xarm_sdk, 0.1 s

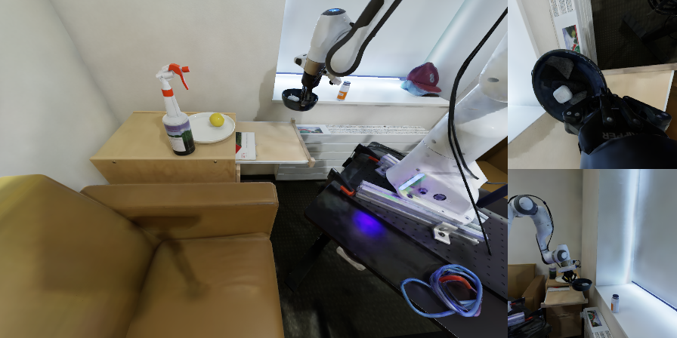R 501 -93 155, 15 -16 -98, -64 73 -22, 9. Camera 105 623 502, 48 -51 -71, -68 -73 6
arm.set_servo_cartesian([501.2, -93.4, 155.3, -167.5, 0.3, -138.6])
arm.set_gripper_position(88)

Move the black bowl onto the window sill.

arm.set_servo_cartesian([516.1, -130.1, 160.5, -167.7, -0.1, -138.2])
arm.set_gripper_position(0)
